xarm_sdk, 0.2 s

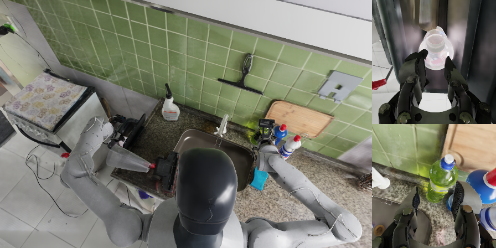R 501 -333 366, 91 -13 -40, -8 -99 13, 49. L 517 462 134, 26 -18 -95, -34 -94 8, 24. Camera -100 39 1296, 55 3 -84, 7 -100 2
right.set_servo_cartesian([501.1, -333.1, 366.2, 162.5, -65.2, 11.2])
right.set_gripper_position(347)
left.set_servo_cartesian([516.8, 462.3, 133.6, 175.1, -17.5, -18.4])
left.set_gripper_position(167)

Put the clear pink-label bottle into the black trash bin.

right.set_servo_cartesian([511.8, -340.4, 377.5, 170.2, -63.7, 0.4])
right.set_gripper_position(342)
left.set_servo_cartesian([515.1, 462.3, 110.2, 175.1, -17.1, -18.5])
left.set_gripper_position(0)
